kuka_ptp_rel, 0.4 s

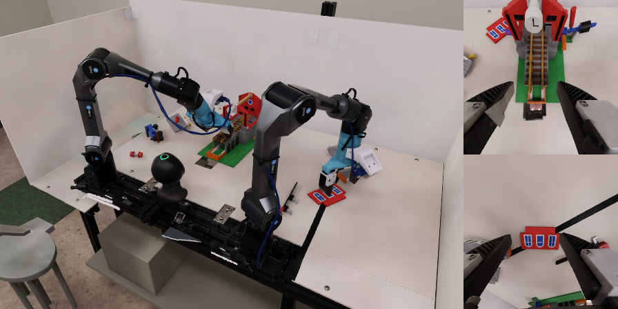R joints -29 93 -63 -1 62 93, 266 -424 209, 4 -4 -100, -88 48 -5, 93. L joints -59 95 -64 39 48 -77, 300 26 247, 58 -4 -81, -4 -100 2, 79. Camera -543 -509 840, 71 40 -57, 49 -87 0

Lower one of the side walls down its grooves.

R: PTP_REL {A1 -0.47, A2 0.23, A3 -0.23, A4 0.29, A5 0.71, A6 0.39}
R: GRIP(93.6)
L: GRIP(80.2)
